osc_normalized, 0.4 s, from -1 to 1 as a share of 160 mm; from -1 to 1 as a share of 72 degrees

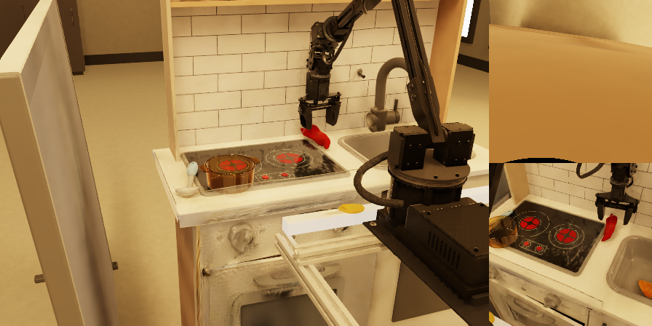R 413 -41 115, 1 -1 -100, 16 -99 1, 50. Camera -479 381 442, 88 -26 -40, -28 -96 1

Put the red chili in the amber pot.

[-0.006, 0.007, -0.093, -0.004, 0.008, -0.006, 0.44]
